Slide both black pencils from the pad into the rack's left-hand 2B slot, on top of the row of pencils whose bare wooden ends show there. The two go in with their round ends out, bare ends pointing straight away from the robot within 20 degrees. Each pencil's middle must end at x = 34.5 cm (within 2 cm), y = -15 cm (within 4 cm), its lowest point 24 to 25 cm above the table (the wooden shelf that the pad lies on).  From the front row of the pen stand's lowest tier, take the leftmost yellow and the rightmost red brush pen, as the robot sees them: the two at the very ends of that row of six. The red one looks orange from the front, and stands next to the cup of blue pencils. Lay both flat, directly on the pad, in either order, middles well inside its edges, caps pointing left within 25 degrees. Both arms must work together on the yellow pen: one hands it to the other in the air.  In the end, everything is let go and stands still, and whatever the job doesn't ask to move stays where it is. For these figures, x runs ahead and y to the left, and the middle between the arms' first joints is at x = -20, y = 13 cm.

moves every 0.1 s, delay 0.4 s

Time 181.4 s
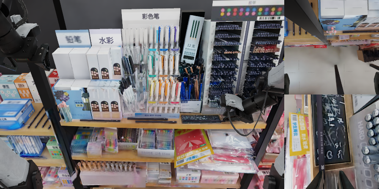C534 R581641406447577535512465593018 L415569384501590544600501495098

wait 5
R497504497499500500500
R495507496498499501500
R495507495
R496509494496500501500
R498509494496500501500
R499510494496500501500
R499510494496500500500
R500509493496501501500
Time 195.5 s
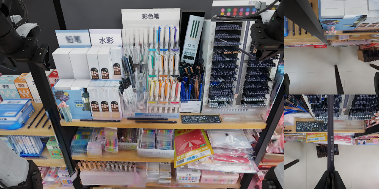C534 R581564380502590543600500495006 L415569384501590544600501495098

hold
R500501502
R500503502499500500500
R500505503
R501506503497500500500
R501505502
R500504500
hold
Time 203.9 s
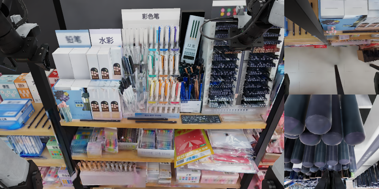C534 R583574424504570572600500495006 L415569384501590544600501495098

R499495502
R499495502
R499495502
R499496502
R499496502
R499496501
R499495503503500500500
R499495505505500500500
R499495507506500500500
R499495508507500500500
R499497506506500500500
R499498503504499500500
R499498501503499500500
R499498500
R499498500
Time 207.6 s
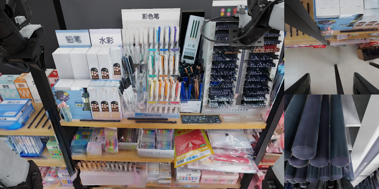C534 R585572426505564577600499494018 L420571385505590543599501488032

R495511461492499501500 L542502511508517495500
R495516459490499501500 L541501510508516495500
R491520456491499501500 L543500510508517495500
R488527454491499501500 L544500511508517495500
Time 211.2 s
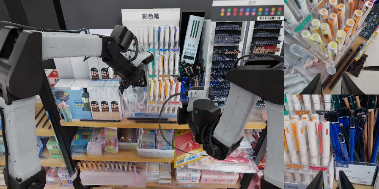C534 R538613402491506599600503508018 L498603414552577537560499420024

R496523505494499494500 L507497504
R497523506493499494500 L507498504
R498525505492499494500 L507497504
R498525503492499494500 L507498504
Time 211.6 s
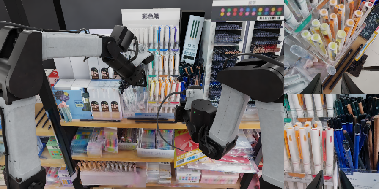C534 R536613404491502600600504509018 L498603414552577538560499420024

R498526500491499493500 L507498504
R497527500491499493500 L507498504
R497526500491499493500 L507498504
R497527500491499493500 L507498504
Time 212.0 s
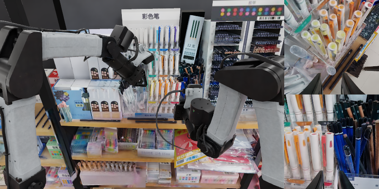C534 R536612406492500600600505508018 L498603414552577538560499420024

R498527499491499493500 L506498504
R498527499491499493500 L506498503
R498527499491499493500 L505497503
R498527499491499493500 L505497503
R498527499491499493500 L505497503
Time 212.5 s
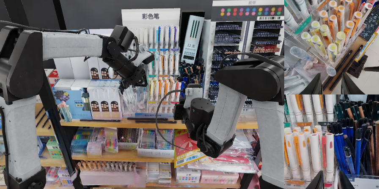C534 R536612406492500600600505508018 L499603414552577538559499420024

R498525499491499494500 L505497503
R498520499493499495500 L505497503
R498514499494499496500 L505497503
R499511500496499497500 L504498502
R499510500496500497500 L503499501
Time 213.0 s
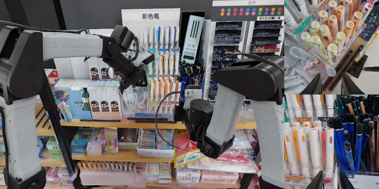C534 R536615406492504600600502508018 L499603415552576538559499420024

R499508500497500498500
R499508500497500498500
R500509499496500498500
R500509499496500498500
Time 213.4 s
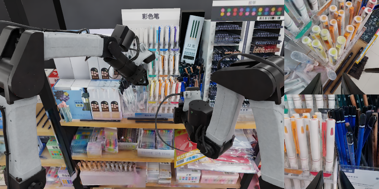C534 R536617406491506599600501509018 L500602415553576539559500419024

R500509499496500498500
R499508499497500498500
R499507499497500498500
R500506499497500498500
R501506500
R500505500
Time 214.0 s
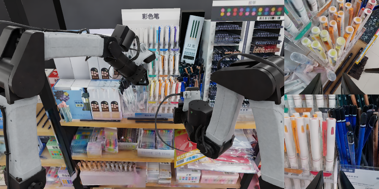C534 R536617406491506599600501509018 L500602415553575538559500419024

R500504500
R500503500
R500503500
R499503500
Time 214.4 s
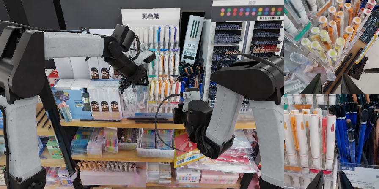C534 R536618406491507599600500509018 L500602415553575538559500419024

R499503499
R499503500
R500503500
R500503500
R500503500
R500503500
R500503500
R498504503 L502503501
R498506506 L504507503
R497508513 L508512506
R498512517497500499500 L510516508
R498511518496500499500 L511516509
R499509516497500498500 L510513509
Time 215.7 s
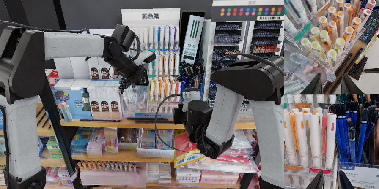C534 R535618407491507599600500509018 L501603416553575538559499419024

R498509511497499498500 L507507508
R499510510497499498500 L505503508
R500510509497499498500 L503501506
R500508509 L502502505
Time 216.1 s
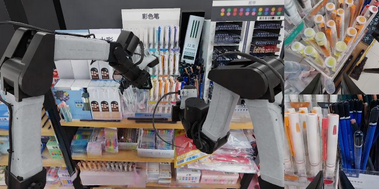C534 R534619412492508599600500508018 L504609417553576537558498419024

R499507508 L501503504
R499507508 L500503503
R499507509 L499502503
R500507506 L499501502
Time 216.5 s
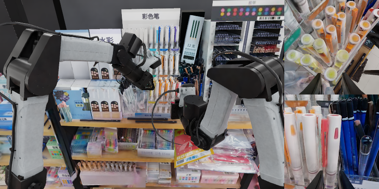C534 R534620415491508599600500509018 L506610419554575537558498419024

R501508503 L499501502
R501507501 L498501502
R501507501 L498501502
R501507501 L498501502
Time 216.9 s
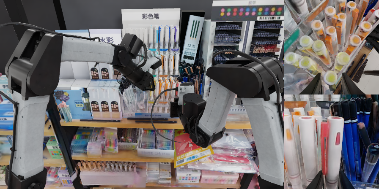C534 R534620418491508599600500509018 L506610419554575537558498419024

R501507501 L498501502
R501507501 L498501502
R501507501 L498501502
R501507501 L498501502
R501506500 L498501502
R501506500 L498501502
R501506500
R501505499
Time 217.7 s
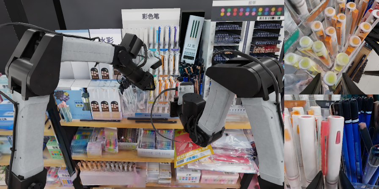C534 R534620418491508599600500509018 L507610419554575537558499419024

R501505499
R501505499
R501505499
R501505499
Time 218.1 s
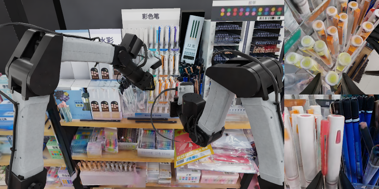C534 R534621419491509599600500509018 L506611420553575538559499419024

R501505499
R501504499
R501503499
R501503499
R501503499
R501503499
R501503499
R501503499
R501503499
R501503499
R501503499
R501503499
R501503499499500500494 L500500500500500501494
R501503499499500500494 L500500500500500501494
R501503499499500500491 L500500500500500501489
R501503499499500500494 L499501498499500501490
R501503499499500500494 L499502498499500501492
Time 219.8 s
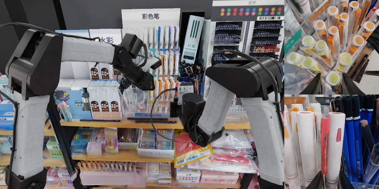C534 R534621419491509599600500509017 L506610420553575538559499419021

R501503499499500500504 L499502498499500501493
R501503499 L499502498499500501495
R501503499 L499502498499500501495
R501503499 L499502499499500501504
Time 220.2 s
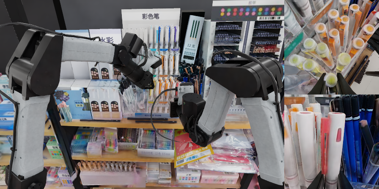C534 R534621419491509599600500509016 L507610420554575538559499419012

R501503499 L499502499
R501499499 L499499499
R501496499 L499496499
R501486499 L499485499
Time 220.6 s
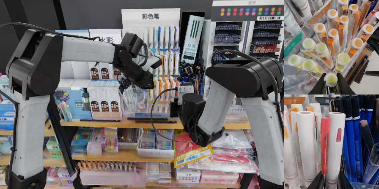C534 R534621419490509599600500510016 L507610420554575538559499419012

R502475500 L499475499
R501460500 L500464499
R501446501 L499457499
R502433502505502503500 L499453498
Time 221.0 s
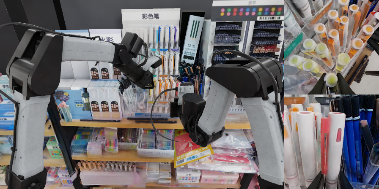C534 R534621418490510599599499510016 L507609420553576538559499419012

R501428504506502503500 L499455497
R500429503507502504500 L497463491498501502500
R500429501507501504500 L495473484496501504500
R502439489507501504500 L492488470494501505500
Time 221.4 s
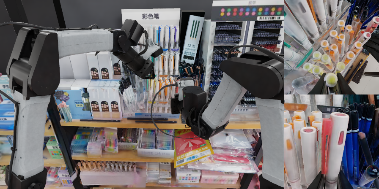C534 R534614417490517598599496511016 L508594422554574540559500420012

R502446479508501504500 L491496461494501504500
R503457471508500503500 L486502455493499500500
R504469466506499501500 L480496455493496495500
R505478473504497496500 L474489465493492487500
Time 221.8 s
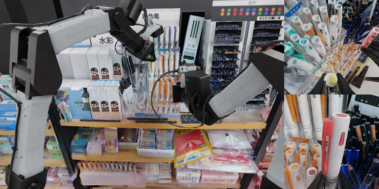C534 R535602417490518598599496511016 L508580421555572542559502420012

R506481483503496491500 L474486476493490481500
R506484492502493487500 L473489482492488477500
R504488495501491484500 L471492486490487475500
R505491497500489482500 L476493487490488474500
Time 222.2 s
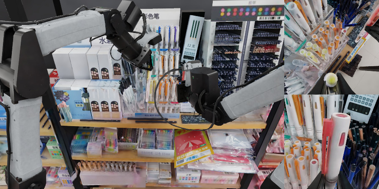C534 R538599407490521597599493512016 L503584408553577536561495421012

R503491498500488481500 L482492486490489472500
R502491498500487481500 L490494488491489472500
R501490499500487480500 L495496489491489472500
R501488500500487481500 L499497491491489472500
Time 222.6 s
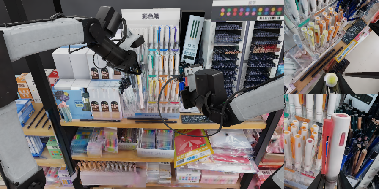C534 R541604404489531594595476519016 L492586403560571536570475433012

R500486502501486481500 L499497492491489472500
R500482504502486481500 L498497493491489472500
R499479506503486482500 L498495494492488473500
R499479507503486482500 L498495494492488473500
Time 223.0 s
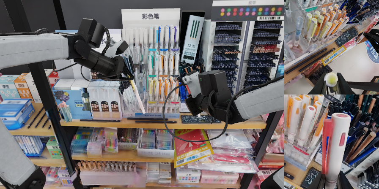C534 R545612402488546588584458534016 L488590400570561538570452447012

R499481508503486481500 L498494494493488473500
R500484509502487481500 L496494494493488472500
R500487509501487480500 L495494495493488472500
R501490510501487480500 L495493495493488472500
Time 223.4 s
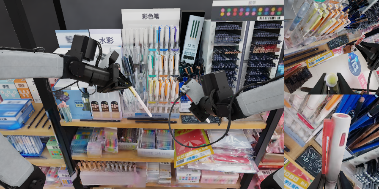C534 R548618399489558581568445549016 L486596398576550541564432465012

R502491510501487480500 L495492495493488473500
R503491511501487480500 L494492495494487473500
R503490512501488479500 L493492496494487473500
R503490513501488479500 L492493496494486473500
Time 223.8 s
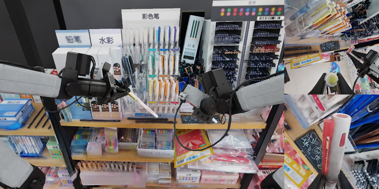C534 R551622398493567574548437561016 L484602396579539547551416484012

R504491513501488478500 L492495497493486474500
R503494516502489481500 L493498497493486475500
R502497520503491484500 L492499497493486476500
R499500528506493490500 L494495496496489479500
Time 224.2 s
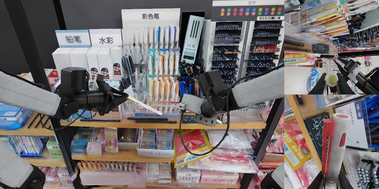C534 R554628396500575566525436573016 L483605393580527553532405500012

R497499534508495494500 L495490497498491483500
R494492536511497499500 L496486498501494488500
R491486538514498501500 L497487498502496492500
R489482539515499503500 L497493496502498495500
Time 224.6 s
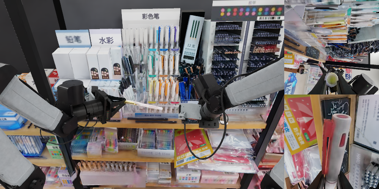C534 R557635396509581558506441581016 L481610393577519561512402515012

R489482538515499504500 L497497495501499497500
R490482536514499504500 L498499494
R490480534514499504500 L498500493
R488479532513499504500 L498500494
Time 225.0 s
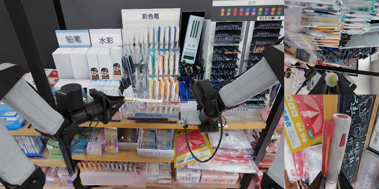C534 R558642399512582556501443582016 L481606394575512565503401515012

R488479531513499504500 L498500493
R488479531513499504500 L498500493
R489481530512499504500 L498500493
R489481530512499504500 L498500494
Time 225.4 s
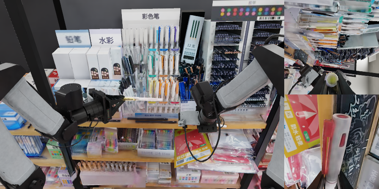C534 R558645401512581557502442582016 L481606394575511566502401515012

R489481530513499504500 L498500494
R489481530513499504500 L499499495
R489481530513499504500 L499498496
R489481530513499504500 L499498496
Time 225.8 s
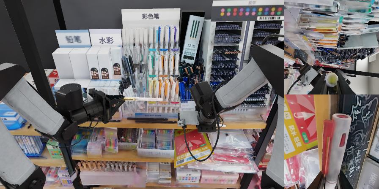C534 R558645402512581557502442582016 L480606394574511566502401515012

R489481530513499504500 L499499495
R489481530513499504500 L499499495
R489481530513499504500 L499499496
R489481530513499504500 L499499496
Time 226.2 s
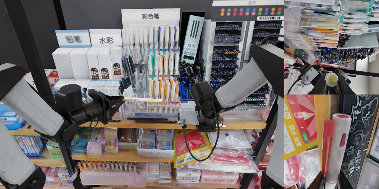C534 R558645402512581557502442582016 L480606393574511566502401515012

R489481530513499504500 L499499496
R489481530513499504500 L499499496
R489481530513499504500 L499499496
R489481530513499504500 L499499496
R489481530513499505500 L499499497
R489481530513499505500 L500498497
R489481530513499504500 L500498497
R489481530513499504500 L500498497
R490481530513499504500 L499498497
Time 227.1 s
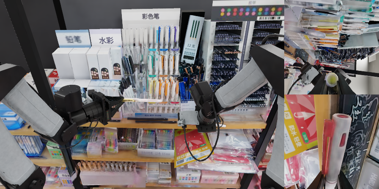C534 R558645402512581557501442582016 L480607393575511566502401515012

R489481530513499504500 L499498497
R489481530513499504500 L499498497
R489481530513499504500 L499498497
R489481530513499505500 L499498498
R489481530513499505500 L500497498
R489481530513499505500 L500496499
R500500500500500500500 L500500500500500500500
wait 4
R499497500
R499495499
R499488498
R498482496
R495469503506501501500
R491456510512501502500
R490451517515502502500
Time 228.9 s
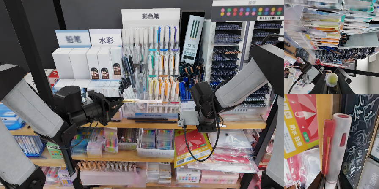C534 R559646400513583554500445584016 L480607393575512566502401516012

R488451520516503502500
R488459523515503502500
R488463526515502502500
R488466528515502503500
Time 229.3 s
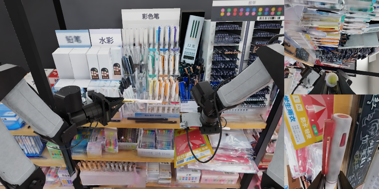C534 R560642397515583553500446584016 L480607393575512566502401516012

R488468528515502503500
R487469529515501503500
R486472529514501503500
R486474527513501503500
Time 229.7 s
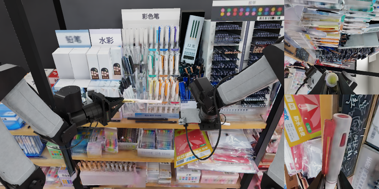C534 R560639399518581555501444583016 L480607393575512566502401516012

R487475525513501504500
R487474523513500504500
R488474522512500504500
R488475521512500504500
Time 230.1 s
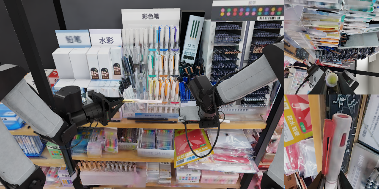C534 R559638401519580557501442581016 L480607393575512566502401516012

R488475521512500504500
R488475521512500504500
R488475521512500504500
R488475521512500504500
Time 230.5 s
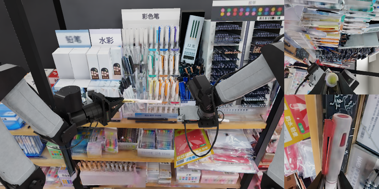C534 R559638401519580557501441581016 L480607393575512566502401516012

R488475521512500504500
R489476519511500504500
R492481515509500503500
R496487509506501502500
R498490505504501501500
R498491504503500501500
R498491504503500501500
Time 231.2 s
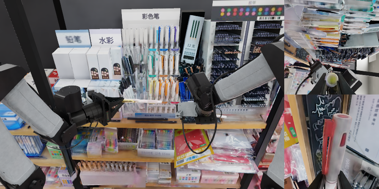C534 R557634405517576563502436577016 L480607393575512566502401516012

R498492504503500501500
R498492504503500501500
R498492504503500501500
R498492503503500501500
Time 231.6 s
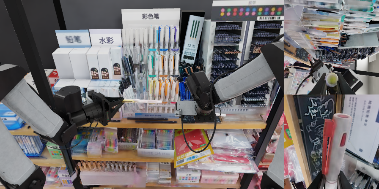C534 R557633406518575564502435576016 L480607393575512566502401516012

R498492503503500502500
R498492503
R498493503
R498493503
R498493503
R498493502
R498493502
R498493502
R498493502
R498493502
R498494502
R499495502
R499498501
hold
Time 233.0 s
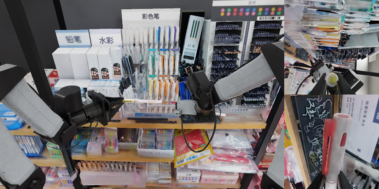C534 R556633406517575564503434575016 L480607392575512566502401516012

hold
R499499501500500500504
R499499501500500500504
hold
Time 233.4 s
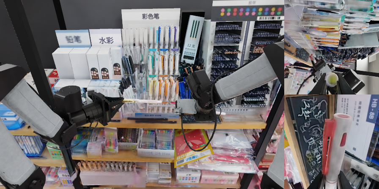C534 R556632406517574565503433575015 L480607392575512566502401516012

hold
hold
hold
R500504500499499501500
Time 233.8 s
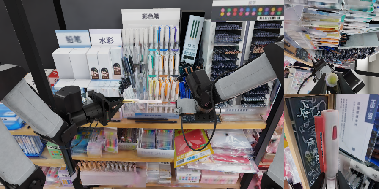C534 R556631407517574566503433574012 L480607392575512566502401516012

R500506501
R499512504499497504500
R498517506500496506500
R498518505499496505500
R500523502497496503500
R500525500496496501500
R502525499497497501500
R503524499497498500500
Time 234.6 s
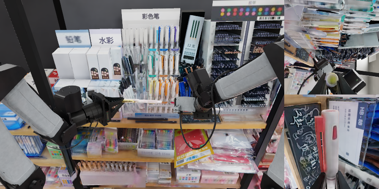C534 R555631409512572568506431572012 L480607392575512566502401516012

R504523499497498499500
R504523499497498499500
R504520498496498499500
R504520497496499499500
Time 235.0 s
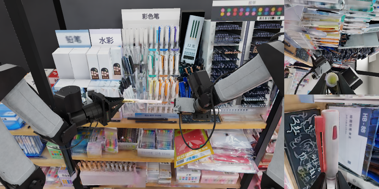C534 R554634411509573568506431572012 L480607392575512566502401516012

R504519497496499499500
R504518497497499499500
R504516497497499499500
R504514497497499499500
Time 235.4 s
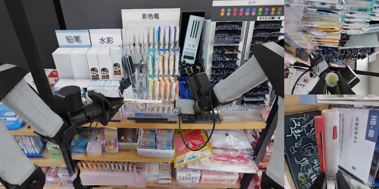C534 R554636412509573568506431572012 L480607392575512566502401516012

R504514496497499499500
R505515495496499499500
R505515495496499499500
R505515495496499498500
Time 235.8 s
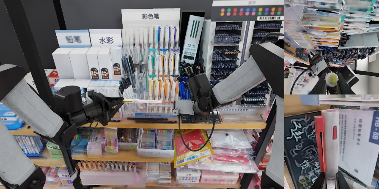C534 R554637412509572568506431572012 L480607392575512566502401516012

R504515495496499498500
R504515495496499498500
R504515495496499499500
R504515495496499499500
R504515495496499499500
R504515495496499498500
R505517495496499498500
R505519494495499498500
R505522494495498498500
R506523494495498498500
R506524494495499498500
R507524493494499498500
R507524492494499498500
R507523493494499498500
